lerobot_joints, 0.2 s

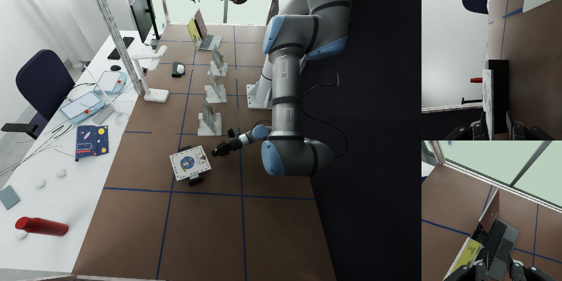R joints 90 -66 98 -130 113 69, 564 -775 369, -15 -36 -92, -94 -24 24, 34. L joints -2 -78 -107 -68 -25 -65, 378 576 70, 90 39 -19, -18 -7 -98, 40. Camera 375 1096 1008, 2 -55 -84, -100 -3 0
{"right_j1.pos": 89.7, "right_j2.pos": -66.5, "right_j3.pos": 97.7, "right_j4.pos": -129.7, "right_j5.pos": 113.4, "right_j6.pos": 68.7, "right_grip.pos": 39, "left_j1.pos": -2.0, "left_j2.pos": -78.1, "left_j3.pos": -107.2, "left_j4.pos": -68.1, "left_j5.pos": -25.3, "left_j6.pos": -64.9, "left_grip.pos": 45}

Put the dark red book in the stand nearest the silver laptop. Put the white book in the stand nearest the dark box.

{"right_j1.pos": 93.1, "right_j2.pos": -62.3, "right_j3.pos": 76.9, "right_j4.pos": -122.9, "right_j5.pos": 110.5, "right_j6.pos": 72.8, "right_grip.pos": 39, "left_j1.pos": -2.0, "left_j2.pos": -78.1, "left_j3.pos": -107.2, "left_j4.pos": -68.1, "left_j5.pos": -25.3, "left_j6.pos": -64.9, "left_grip.pos": 45}
